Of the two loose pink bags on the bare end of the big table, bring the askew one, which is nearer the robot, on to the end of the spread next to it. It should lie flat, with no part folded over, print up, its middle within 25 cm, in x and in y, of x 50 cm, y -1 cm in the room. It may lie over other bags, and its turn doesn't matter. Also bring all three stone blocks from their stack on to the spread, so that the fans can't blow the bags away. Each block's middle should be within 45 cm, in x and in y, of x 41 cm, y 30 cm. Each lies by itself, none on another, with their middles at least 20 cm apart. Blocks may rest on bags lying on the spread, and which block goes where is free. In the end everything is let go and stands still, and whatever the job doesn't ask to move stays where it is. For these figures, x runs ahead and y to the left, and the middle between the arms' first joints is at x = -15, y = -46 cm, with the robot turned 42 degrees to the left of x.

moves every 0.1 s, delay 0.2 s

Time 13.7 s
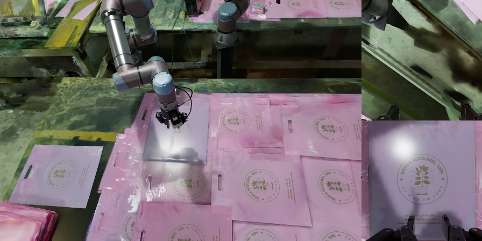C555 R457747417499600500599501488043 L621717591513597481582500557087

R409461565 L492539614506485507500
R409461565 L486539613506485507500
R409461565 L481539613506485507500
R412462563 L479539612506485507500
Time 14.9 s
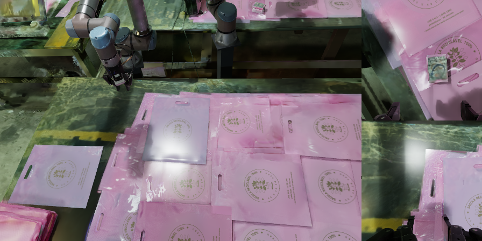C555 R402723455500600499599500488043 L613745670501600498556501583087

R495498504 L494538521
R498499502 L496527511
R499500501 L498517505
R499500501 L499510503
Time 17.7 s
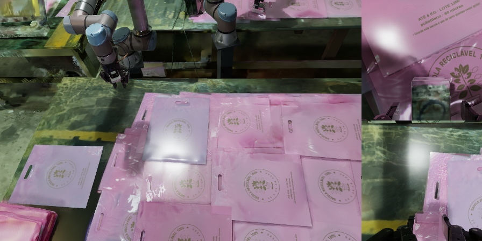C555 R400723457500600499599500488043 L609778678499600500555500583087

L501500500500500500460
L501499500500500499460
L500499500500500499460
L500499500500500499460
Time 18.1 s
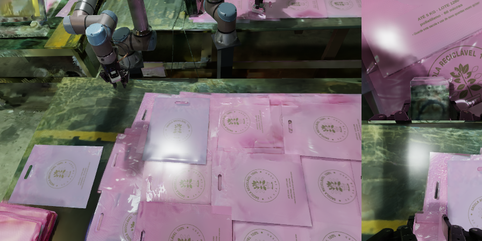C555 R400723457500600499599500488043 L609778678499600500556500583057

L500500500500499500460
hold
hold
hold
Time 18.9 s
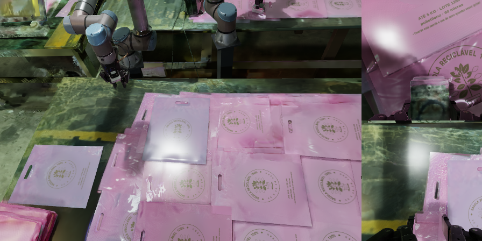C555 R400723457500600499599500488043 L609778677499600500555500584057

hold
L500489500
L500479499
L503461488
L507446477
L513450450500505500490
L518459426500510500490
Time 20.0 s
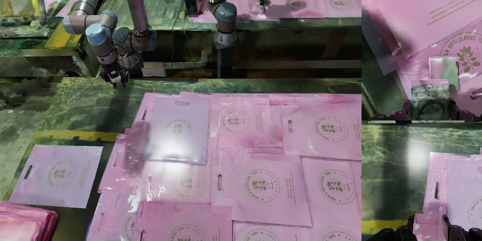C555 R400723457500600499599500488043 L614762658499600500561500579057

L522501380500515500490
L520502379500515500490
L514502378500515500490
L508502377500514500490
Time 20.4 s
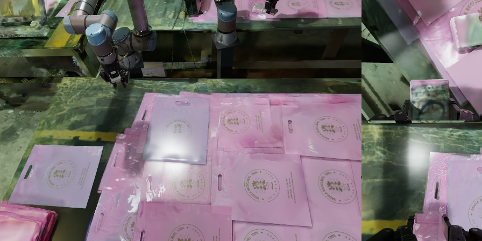C555 R400723457500600499599500488043 L620762630499600500570500571057

L500502377500513500490
L493502377500512500490
L487502377500513500490
L482502377500514500490
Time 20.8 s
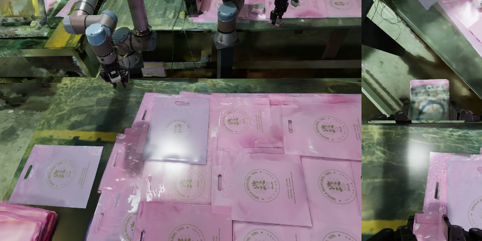C555 R400723457500600499599500488043 L622762600499600500578500563057

L478502377500515500490
L476501377500515500490
L474501377500515500490
L473502377500514500490
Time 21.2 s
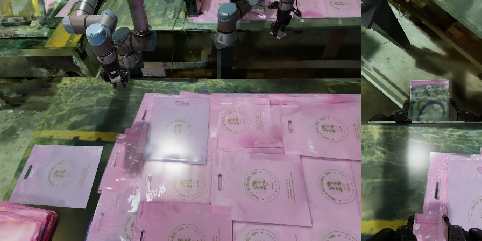C555 R400723457500600499599500488043 L618763571499600500584500554057

L472502377500514500490
L472502377500514500490
L472502377500514500490
L472502377499514500490
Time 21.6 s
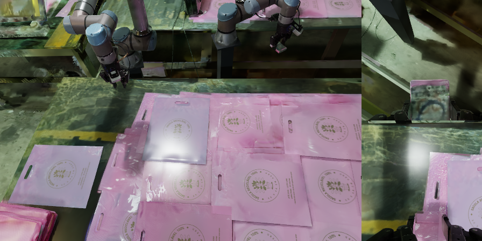C555 R400723457500600499599500488043 L612764542499600501590501543057

L472502377499514500490
L472503378499514500490
L472503378500514500490
L472503378500515499490
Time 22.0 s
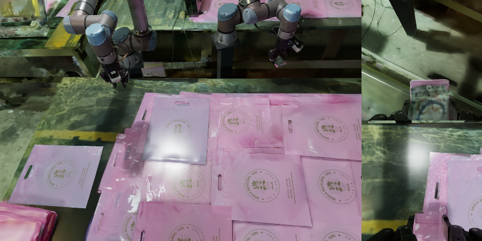C555 R400723457500600499599500488043 L605764513499600500594501533057

L472503378500515499490
L472503378500515499490
L472503378500514500490
L472503378500514500490
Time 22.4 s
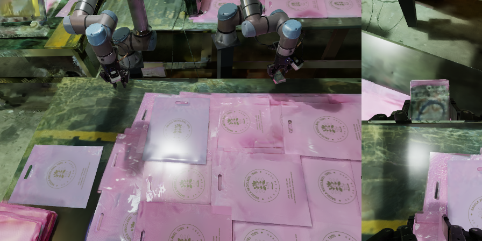C555 R400723457500600499599500488043 L599764484500600500598500521057

L472503378500514500490
L472503378500514500490
L472504378500515500490
L472504378500515500490
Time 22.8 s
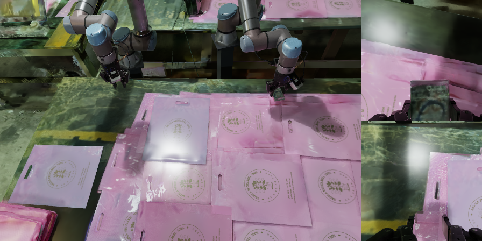C555 R400723457500600499599500488043 L592765455500600500599500510057

L473504379500515500490
L473505381500516500490
L477521400500512500490
L481537419500509500490
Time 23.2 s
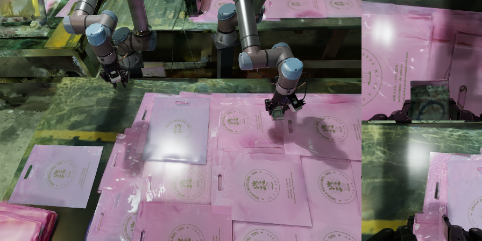C555 R400723457500600499599500488043 L586765426500600500600500498057

L486547447500506500490
L491553468500504500490
L494546483
L497539491
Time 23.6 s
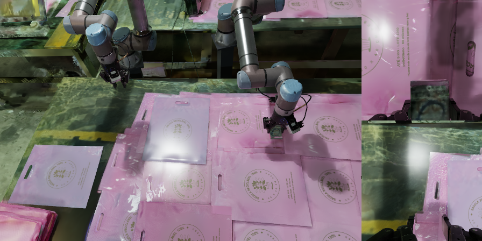C555 R400723457500600499599500488043 L582773408500600500600500491057

L498526495
L498517498
L498511499
L498507500
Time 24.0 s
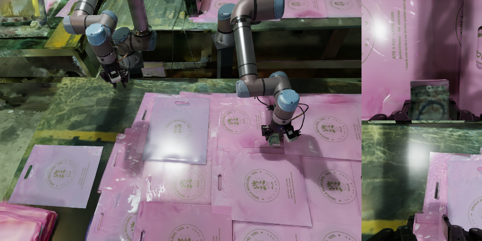C555 R400723457500600499599500488043 L581781406500600500600500490057

L498504500
L499503500
L499503500
L499502500
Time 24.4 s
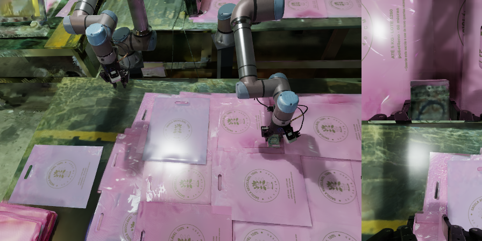C555 R400723457500600499599500488043 L581783406500600500599500490057

hold
hold
hold
hold
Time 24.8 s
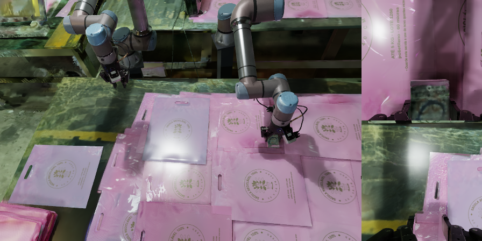C555 R400723457500600499599500488043 L581783406500600500599500489057

hold
L501500500
L501501500
L501502500
L501503500
L501504500
L500504500
L500504500
L500504500
L500504500
L501504500
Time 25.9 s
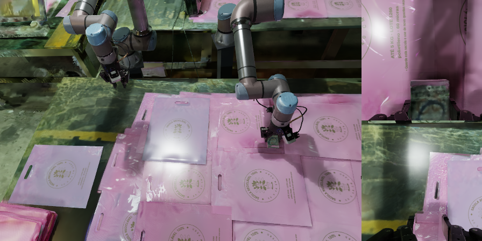C555 R400723457500600499599500488043 L581784406500600500599500489057

L501504500
L501504500
L501504500
L500504500
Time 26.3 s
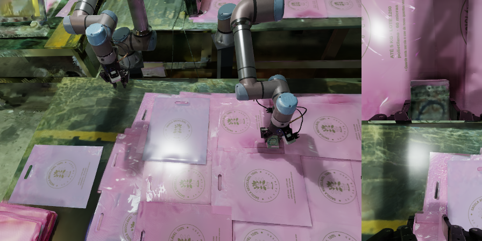C555 R400723457500600499599500488043 L581785406500600500599500489057

L500504500
L500504500
L500504500
L501504500
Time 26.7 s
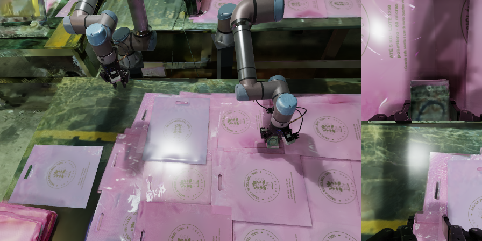C555 R400723457500600499599500488043 L581786406500600500599500489057

L501504500
L501504500
L501504500
L500505500
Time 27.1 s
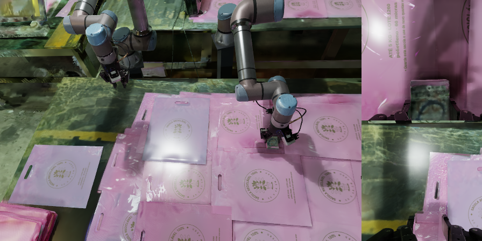C555 R400723457500600499599500488043 L581787406500600500599500489057

L500500500
hold
L500499501
L500498500
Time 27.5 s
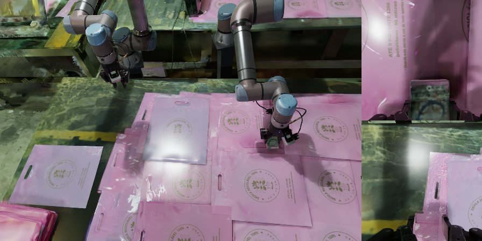C555 R400723457500600499599500488043 L581787405500600500599500489057

L500497500
L500496499
L500496499
L500497499
L500498499
L500498499499500500527
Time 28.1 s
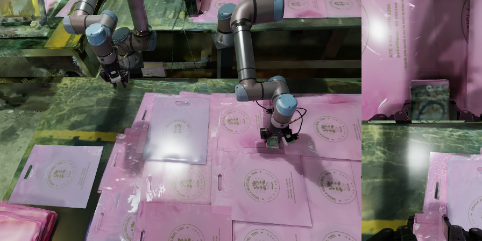C555 R400723457500600499599500488043 L581786406500600501599500489057

L500498499499500500527
L500487499499500500527
L500477499500500500527
L501455505500500500525
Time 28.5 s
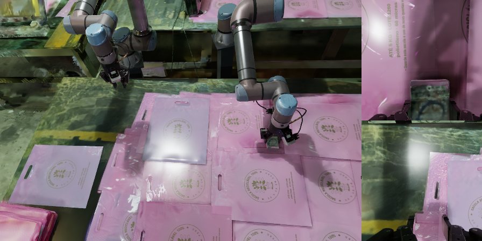C555 R400723457500600499599500488043 L581786405500600500599500489059

L502436509500500500510
L508433535500496500500
L513436560500493500500
L519454586500489500500
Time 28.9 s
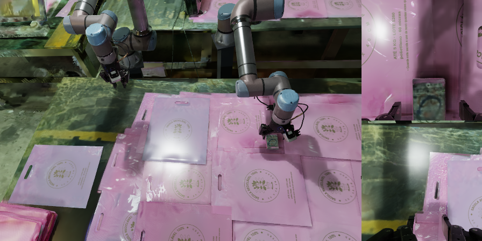C555 R400723457500600499599500488043 L581775407500600500599500489084

L523471604500487500500
L525483614500486500500
L526492620500486500500
L526496623500486500500
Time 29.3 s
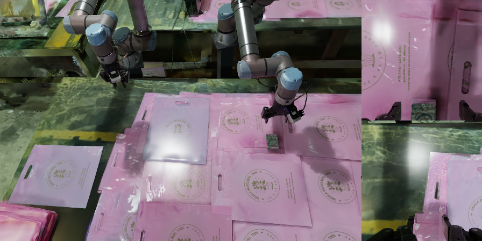C555 R400723457500600499599500488043 L586764427500600500600500498084

L526498624500486500500
L526499624500486500500
L526499624500486500500
L526499624500486500500
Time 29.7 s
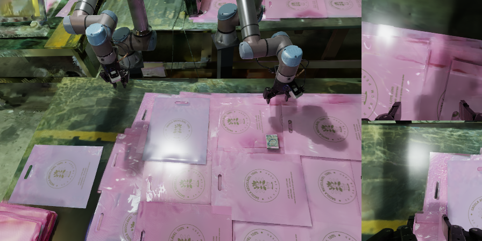C555 R400723457500600499599500488043 L592763456500600500600500510084

L525499624500485500500
L525499624500485500500
L525500624500485500500
L525500624500486500500
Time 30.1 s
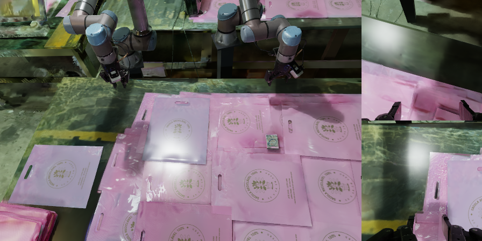C555 R400723457500600499599500488043 L599762485500600500598500522084

L525500624500486500500
L525500624500486500500
L525500623500486500500
L524500623500486500500
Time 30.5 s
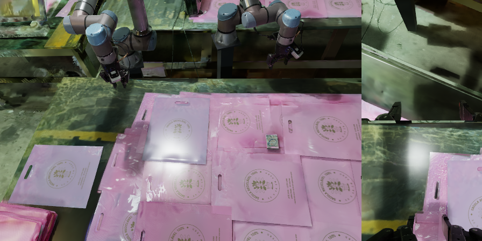C555 R400723457500600499599500488043 L605762515500600499594500533084

L524500623501486500500
L524500624501486500500
L524500624501485500500
L524500624500485500500
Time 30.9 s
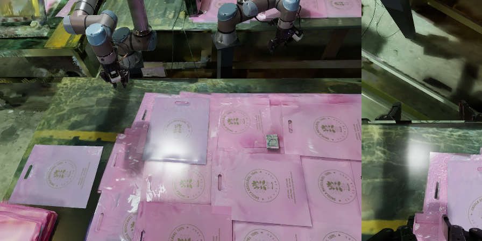C555 R400723457500600499599500488043 L612761544500600499590500544084

L523500624500485500500
L521500624500485500500
L518500624500484500500
L511499625500485501500
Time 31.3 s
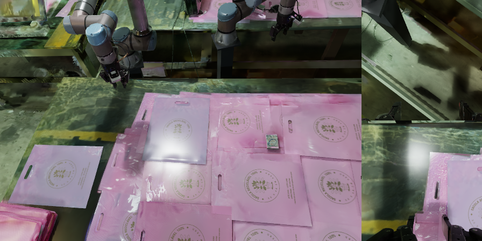C555 R400723457500600499599500488043 L619761573500600499584500555084

L505499625500486501500
L496499625500487501500
L489499625500487500500
L483499625500487500500
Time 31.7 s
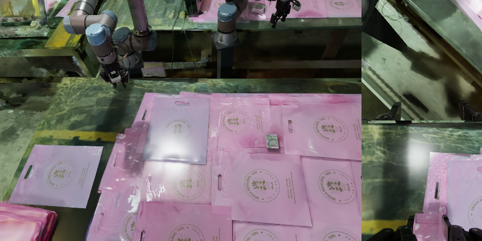C555 R400723457500600499599500488043 L622761603500600499576500565084

L480499624500486500500
L479499624500486500500
L479498624500486500500
L480498618500486500500
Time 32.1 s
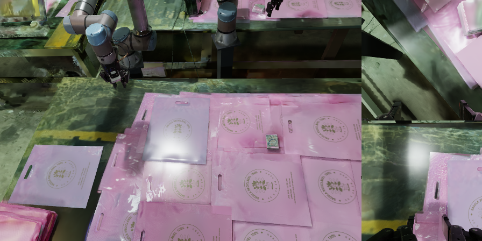C555 R400723457500600499599500488043 L619761633500600499569500573084

L480498613500487500500
L483505596500489500500
L485512581500490500500
L489519556500493500500
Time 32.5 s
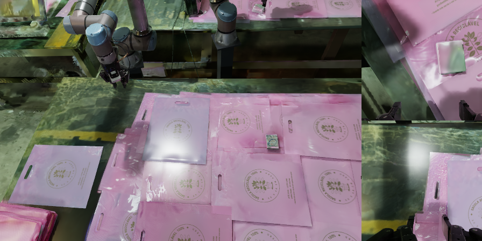C555 R400723457500600499599500488043 L615760661500600500560500580084

L493522537500496500500
L496518521
L498513511
L498508505
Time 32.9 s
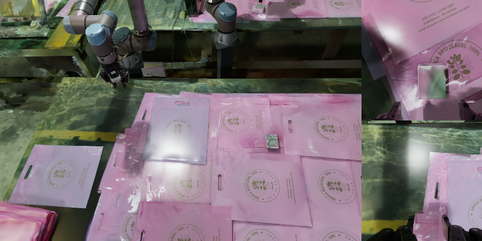C555 R400723457500600499599500488043 L613764674501600500556500583084

L498505502
L499503501
L499502500
hold
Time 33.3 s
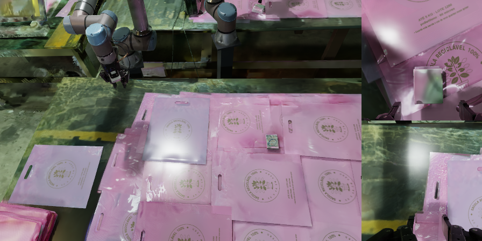C555 R400723457500600499599500488043 L613766675501600500555500583084

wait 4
L497507502500499500500
L494513504
L491524506500497500500
L489532507500496500500
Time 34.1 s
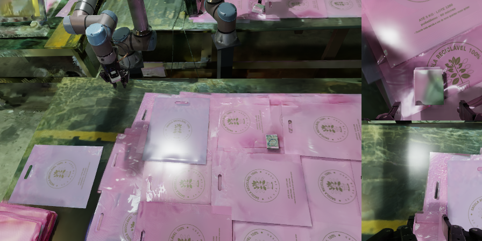C555 R400723457500600499599500488043 L612767675500600500555500583084

L491535507500497500500
L493537505
L495532504
L497527502
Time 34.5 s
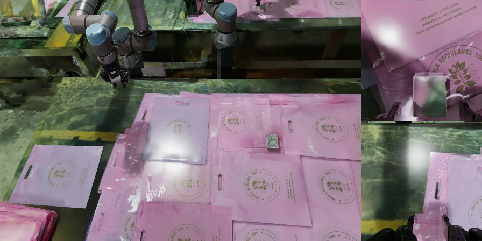C555 R400723457500600499599500488043 L610775677500600499553500585084

L498519501
L499512500
L500506500
L500503500
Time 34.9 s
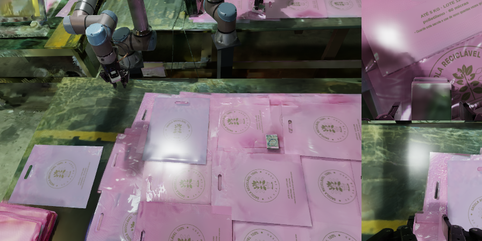C555 R400723457500600499599500488043 L609781677500600499553500585084

L501501500500500500460
L501500500500500500460
L501500500500500500460
hold
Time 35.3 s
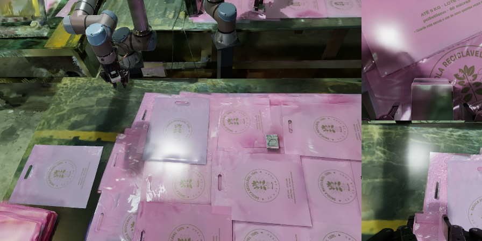C555 R400723457500600499599500488043 L609782677500600499553500585084

L500499500500500500460
L500498500500500500460
L500497500500500500460
L501497500500500500460
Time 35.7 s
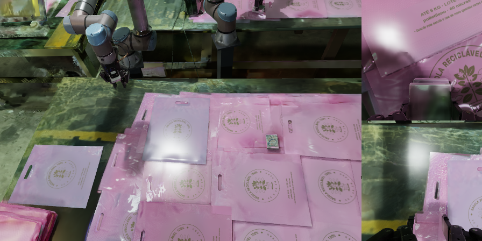C555 R400723457500600499599500488043 L609782677500600499553501585061

L501497500
L501497501
L501498501
L501498501
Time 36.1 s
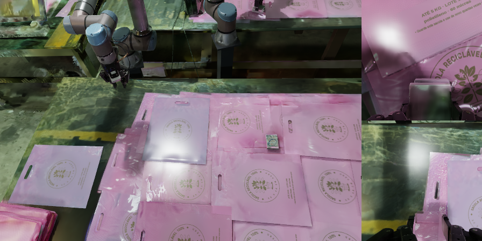C555 R400723457500600499599500488043 L609781677500600499553501585061

hold
hold
hold
hold
